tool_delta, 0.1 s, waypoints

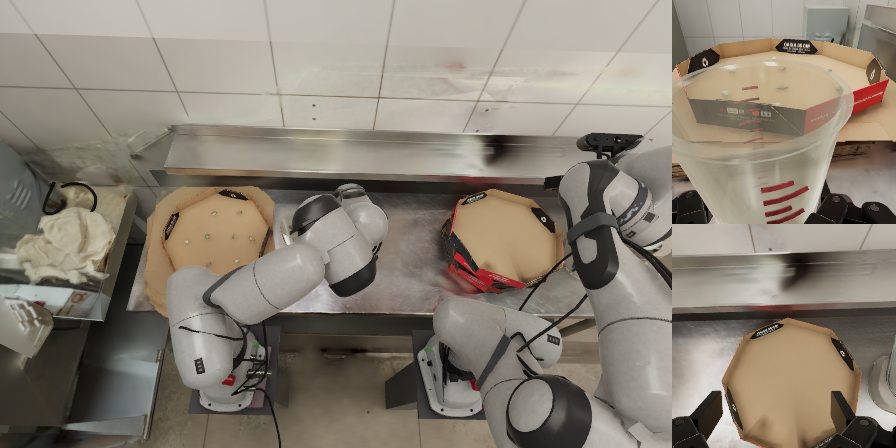R 574 767 513, 2 88 47, 100 0 -4, 88. L -135 1221 590, -91 42 2, 2 1 100, 72. Camera 1284, 2 88 47, 100 -2 0

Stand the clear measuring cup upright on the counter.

R500500500500500500501 L489509496497498501460
